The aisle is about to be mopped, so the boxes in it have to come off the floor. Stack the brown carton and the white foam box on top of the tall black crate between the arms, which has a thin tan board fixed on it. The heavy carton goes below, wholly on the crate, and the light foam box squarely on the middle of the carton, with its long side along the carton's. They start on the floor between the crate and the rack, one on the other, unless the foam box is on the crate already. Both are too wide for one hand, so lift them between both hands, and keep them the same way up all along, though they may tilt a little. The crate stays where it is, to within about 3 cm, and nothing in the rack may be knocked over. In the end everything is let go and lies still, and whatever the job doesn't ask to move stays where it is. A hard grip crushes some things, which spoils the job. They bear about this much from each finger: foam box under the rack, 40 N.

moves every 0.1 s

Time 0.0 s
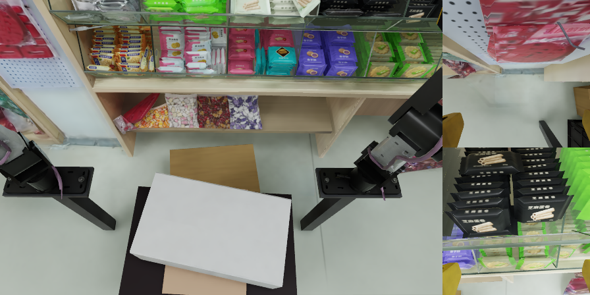C563 R635612391502556583600501497094 L350612392501588548600498500095

R494503494 L506503493
R488506488 L512506486
R479510479 L521509475
R473509474 L527505469
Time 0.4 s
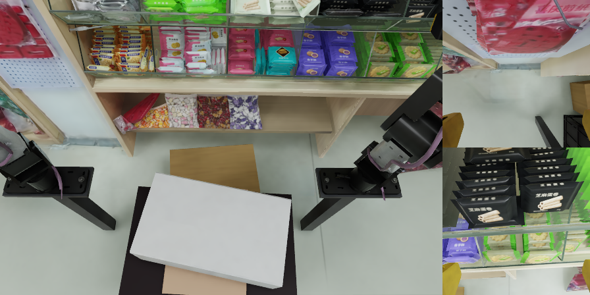C563 R631616387502557582600502496094 L354617387503589546600496500095

R472508473 L528503468503500502500
R470510475500495499494 L529505471503504502494
R468513477499491499494 L529510474502506501494
R466516478498488500500 L532514476501509500500
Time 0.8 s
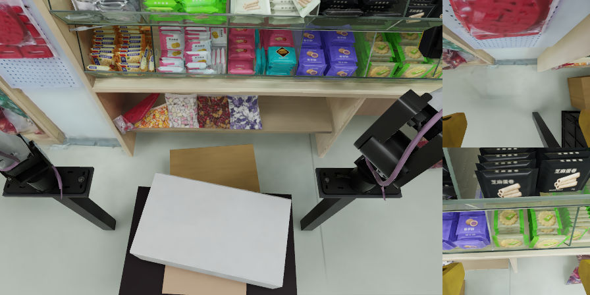C563 R623619379502557582600499498089 L363620377503588547600498499089

R471514483499489501500 L526510483501509500500
R468514485498485500492 L530509486502513499492
R465515485497481499492 L534512486502517498492
R466515487497481499495 L534513487501518497500
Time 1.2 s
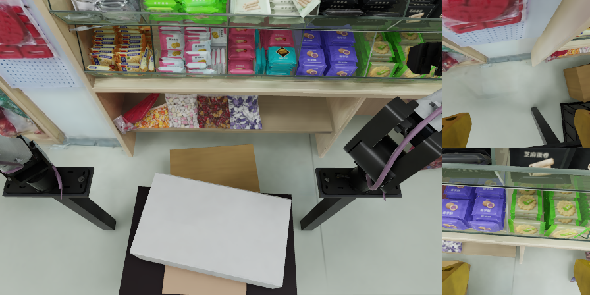C563 R615624374493561579599498511081 L371624372507589546599498488082

R463516486497479499491 L538513486501521497491
R460517485496476499491 L541514487501523497491
R467513489497480500495 L534512489500519497495
R465513488497479500492 L535512488500519496492
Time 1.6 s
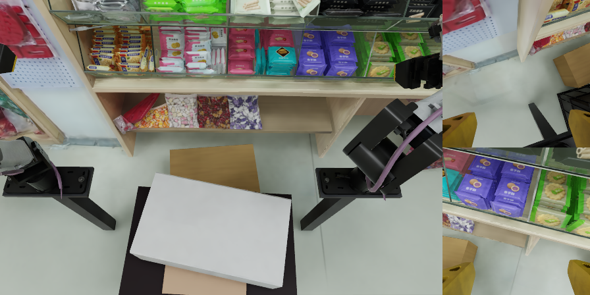C563 R607629370481566573596496529070 L381629368517589543595497469071

R462515487497477499492 L537513487501521496492
R468512489498481500495 L532511488500518496495
R467514487497480500491 L534511487501519496491
R466515485496478499492 L536512487501520496491
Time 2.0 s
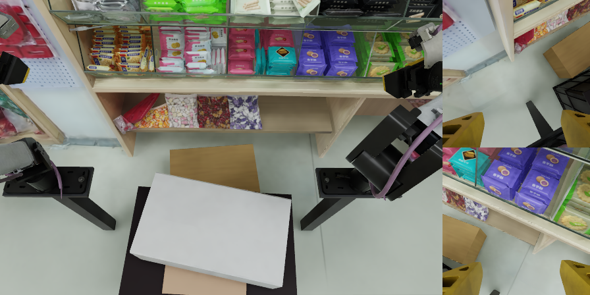C563 R598633367468569566588495547058 L389634365525589538588495452059

R471513487496482500500 L531511488500517496500
R470515485494481499491 L533511488500518495492
R468517484494480498491 L535512488501519495492
R473514486494484499495 L530511489500516495500
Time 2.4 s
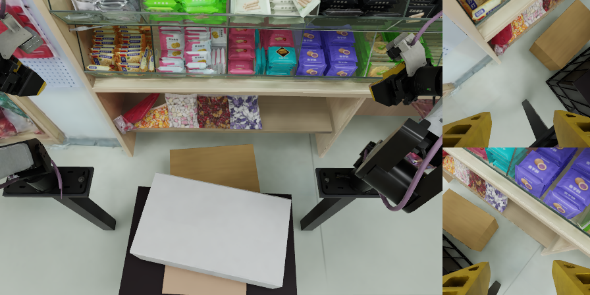C563 R589638363457572554575495566048 L399639361534589530576493435049

R473515484494484499492 L532511488500517495491
R472517483493482498492 L533512489501518495491
R476515486494485499495 L529511490500515496495
R476515486494484498491 L530511488500515495492
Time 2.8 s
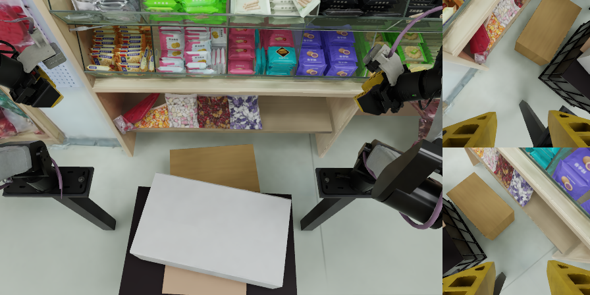C563 R581642359449576541561498579038 L408643358540589522562492422039

R476516486494484498492 L533511489500516495492
R479514488495487499500 L528510490499513495495
R478515487494487498491 L530511489499514495491
R477516487493486497491 L531512490499514495491
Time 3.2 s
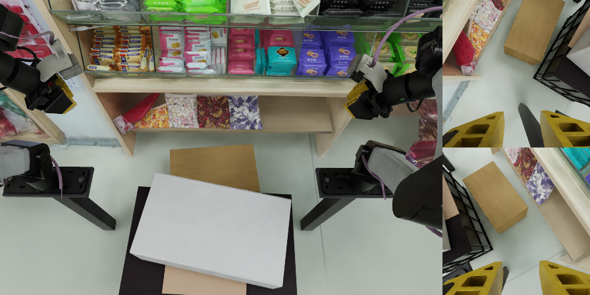C563 R573647355445579527544501590026 L417648355545588514547490412026

R479513489494488498495 L528510490499513495500
R480515487494489498491 L529511489498513495492
R479517486494488498492 L531512489499514495492
R480515486494489498500 L528512488498513496500
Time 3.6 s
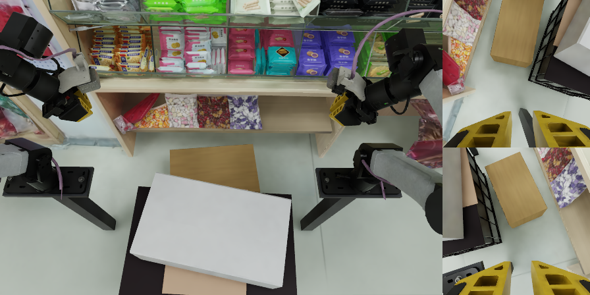C563 R567651351444582513529504596015 L424652351548587507532490406017

R481516483494490498493 L528514486498512496493
R480517480495490497493 L529515485498512496493
R479519477495489497500 L529515483498513496500
R481518472495491497500 L526515482498511497500
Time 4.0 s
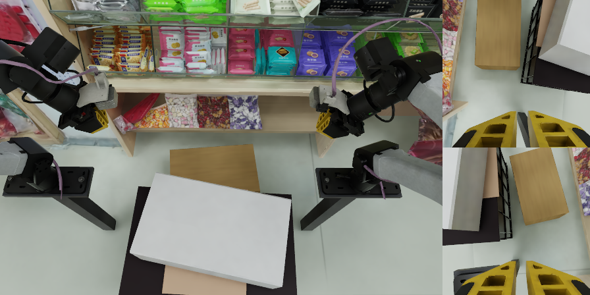C563 R559658342446584497509509599007 L434658345549587496513488402009

R484517472496494497500 L523515482499509497500
R484517468496495498500 L523516479499508497500
R489513477497499498500 L517511485499505498500
R492512476497503498492 L513509487500502498492
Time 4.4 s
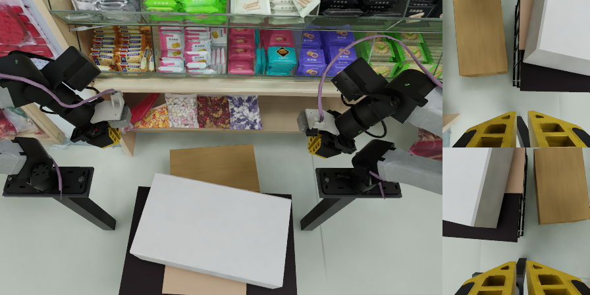C563 R554663332449585488497512599004 L440664338549586488501486401005

R492512473498505498492 L510510486500500499492
R492514465498504499500 L509514481
R494510476498507499500 L506510485500499500500
R494509480498511499500 L506508487
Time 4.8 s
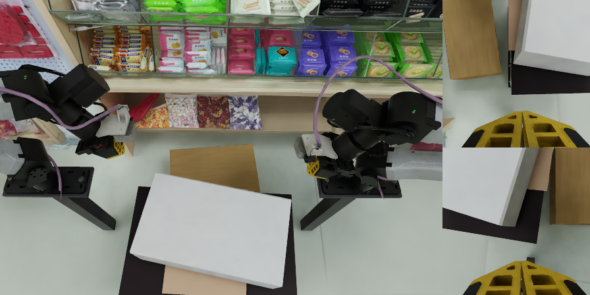C563 R554667319452586484490513599000 L442668332548587486498485401000

R492509478499513499500 L505508486500496500500
R491511468500510500500 L505511482500497500500
R491508479500513501500 L504508487500496500500
R487506483499518503500 L504508488500495500500
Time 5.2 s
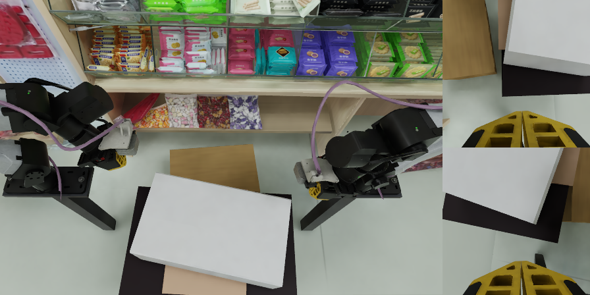C563 R554671308456588482486513598000 L442672326546588486497485401000

R485507480499518503500 L505508487501495500500
R486509468499513502500 L505511482501496500500
R486506475499513503500 L504508487500496500500
R484504474498514505500 L505508489500494499500
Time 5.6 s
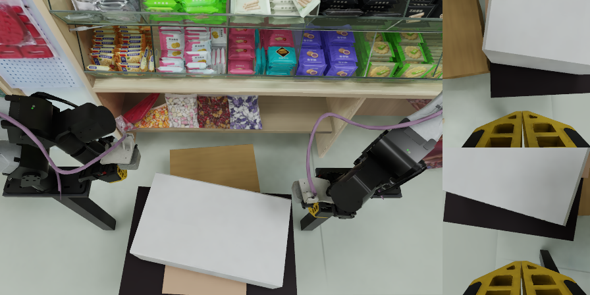C563 R554676299460591487491510599000 L443675319544588486497486401000

R483503469497512507500 L507508488501494499500
R484505460496509506500 L506511483501496500500
R484501467496509506500 L505509487500496500500
R482496467494509507500 L506507491500494499500
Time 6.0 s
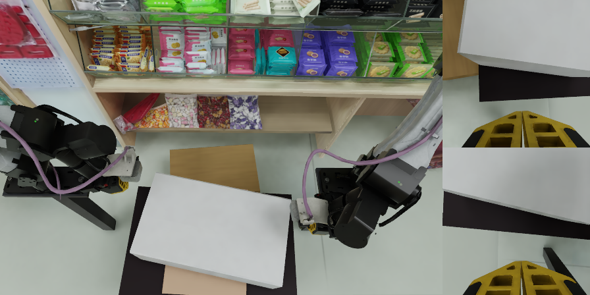C563 R554682290462592492495506600000 L444678313544589485496486401000

R481491467493507508500 L506507492500494499500
R483492467493505507500 L505507491501495500500
R485494472495505506500 L505505492500496499500
R488495476495504506500 L505504495500496499500
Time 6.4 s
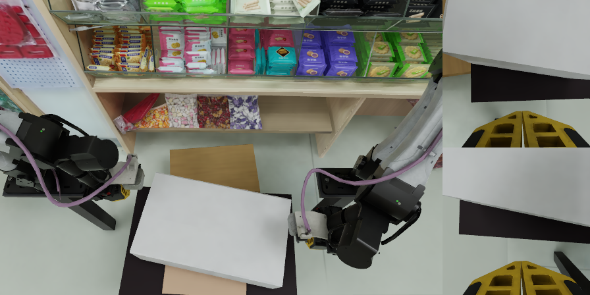C563 R551683282460591491497509600000 L444681310543589486498486401000

R489493481496504505500 L504503498500496499500
R489493484496503505500 L503503498501497499500
R489493485497503505500 L503503498
R491494485498502505500 L502503497
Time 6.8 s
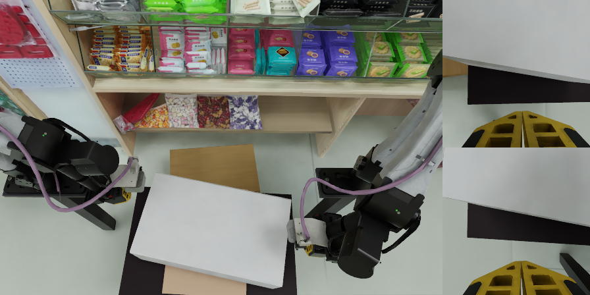C563 R551683279459591490498510599000 L445681308543589487499486401000

R492495485498502504500 L502503497
R491495486498502504500 L502503497
R491494488498503504500 L501503499
R492493491498502504500 L501502501
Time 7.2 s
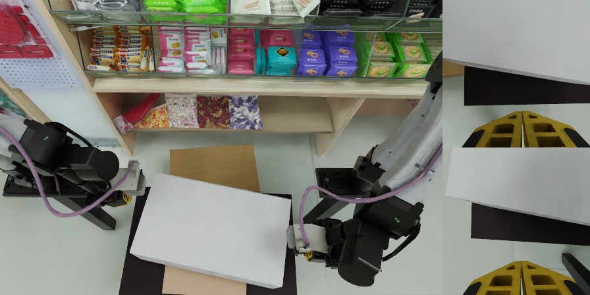C563 R550684276459591490498510599000 L446682307543589487499486401000

R492493493498502505500 L501501502
R493493494498502505500
R493493495498502504500
R493494496499502504500
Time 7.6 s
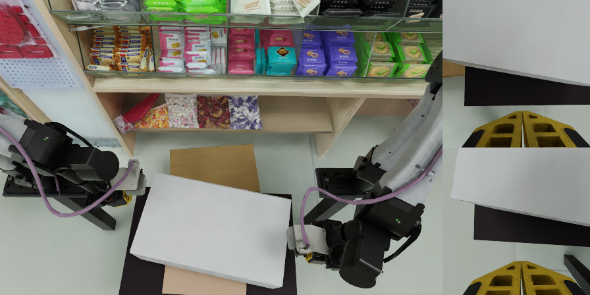C563 R550683276458590489499511599000 L446682307544589488500486401000

R494494496499502503500
R495496497
R498498498
hold
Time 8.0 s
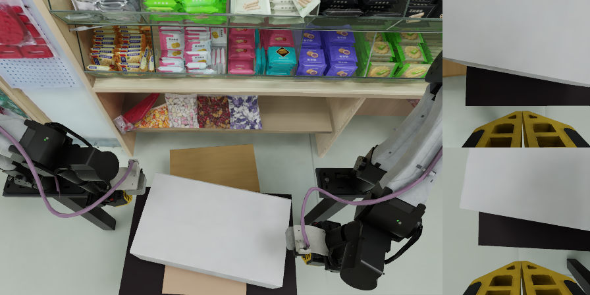C563 R548682275455589489500512599000 L446682308544589489501487401000

hold
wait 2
R498510500 L501510499
R496519500 L503520498
R496533501 L504532498
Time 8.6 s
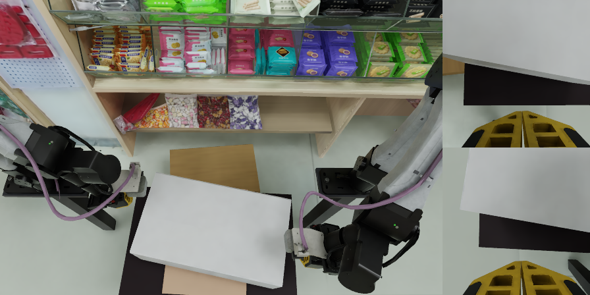C563 R548685273455589489500512599000 L445687308541590489501487401000

R498543503 L508536498
R498543503 L513532497499500495500
R492539500497498501500 L522528495498500493500
R486535497495498502500 L530525493497500491500
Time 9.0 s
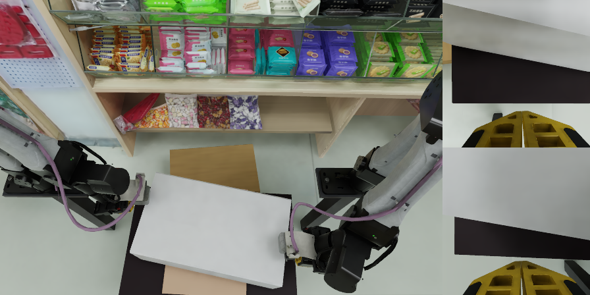C563 R547699276457590493502508600000 L443702308535593490502489401000

R478522497495498504500 L541509491497500488500
R476508496495498504500 L547494490496500485500
R481497494495497504500 L543484490496500485500
R485494494496497504500 L538482491496500487500
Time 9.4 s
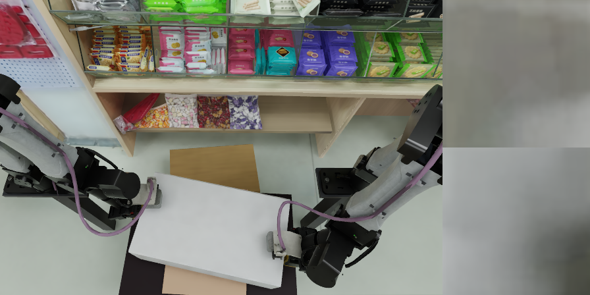C563 R541703276454588492503511599000 L451704306543589489501487401000

R489495494497497504500 L529484493497500490500
R487493495497499505500 L531482493497499488500
R485492495497500506500 L535480493496499487500
R484492495497500506500 L537479493496499486500
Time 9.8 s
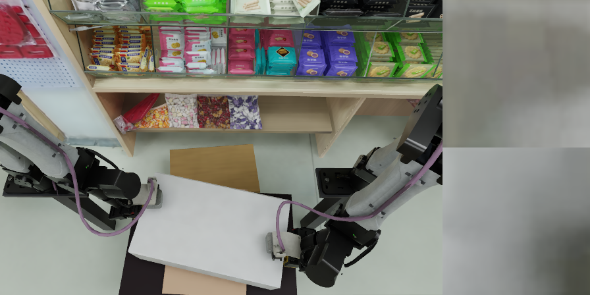C563 R541703276454588490501511599000 L452704306544589489501487401000

R483491495497500507500 L539477492496499485500
R482490495497501508500 L541475491496499484500
R480489495497501508500 L544473491495499483500
R479488494497501509500 L546472491495499482500
R478488494497501510500 L549470490495499481500
R478488494497501510500 L548470489495499481500
R478488494497501509500 L548470490495499481500
R478487494497502510500 L548470490495499481500
R477487494497502510500 L548470490495499481500
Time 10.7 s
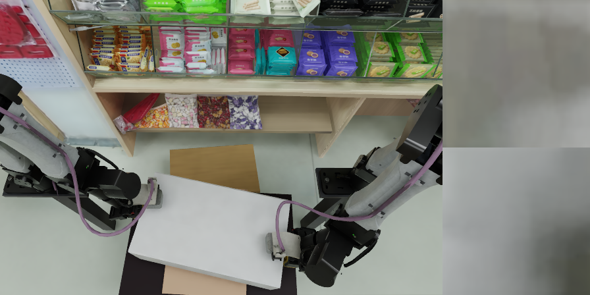C563 R541703276454588490501511599000 L452704306544589489501487401000

R477487494497502510500 L548470490495499481500
R478487494497502510500 L548470490495499481500
R478487494497502510500 L548470490495499481500
R477487494497502510500 L548470490495499481500
R478479494497502510500 L547461490495499481500
R478470494497502510500 L547452489495499482500
R479465491497502510500 L546448475494498482500
R479469492497502509500 L546451476494498481500
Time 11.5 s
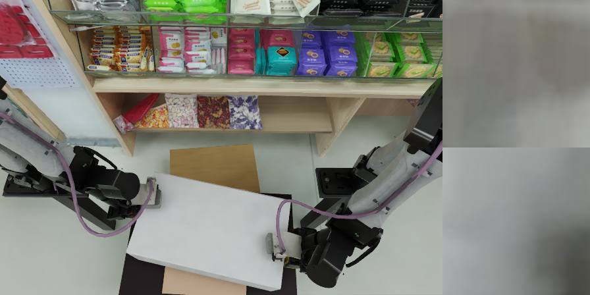C563 R540699275454588489500512599000 L451701304542590488499487401000

R481473490497502509500 L547453465493497481500
R482477491498503509500 L549454467493495480500
R483479493498503509500 L551454473493494479500
R481476489497503510500 L549454467492493479500
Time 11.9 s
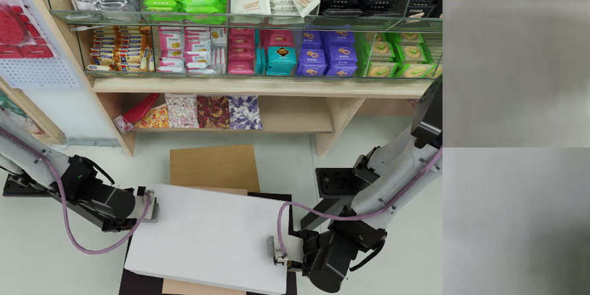C563 R541697273455589489499512599000 L451699297541590487497487401000

R481474487496504511500 L548454460492492480500
R480475488496504511500 L548455464493492480500
R479474487496505511500 L547456459492492480500
R478477492497505511500 L546460472493491481500
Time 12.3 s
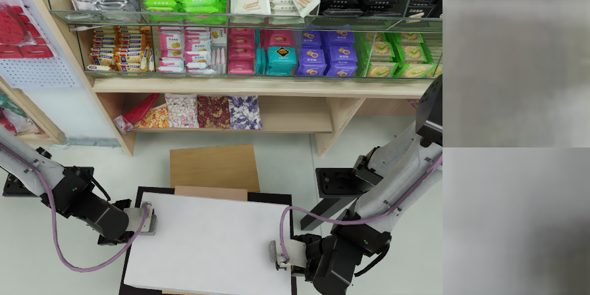C563 R542695270456589488499513599000 L451696288541590486497487401000

R478475489497505512500 L546460463493491481500
R478473487496506512500 L545459455493491482500
R478471485496507513500 L544458449493491482500
R476473489497507513500 L543460457493491482500
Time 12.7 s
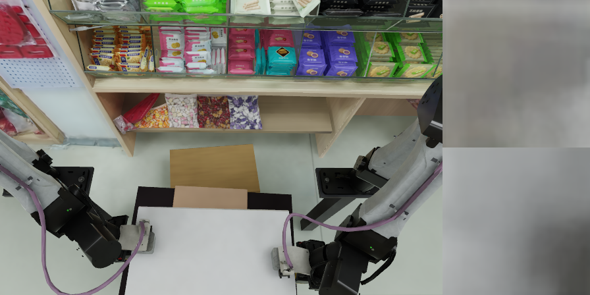C563 R542693266456589487497514599000 L451695279541590487496487401000

R475474492497508513500 L542461462493491482500
R475476496498508513500 L542464468494490482500
R475476495498508513500 L541464466494491482500
R474476495498508514500 L541464468494492482500
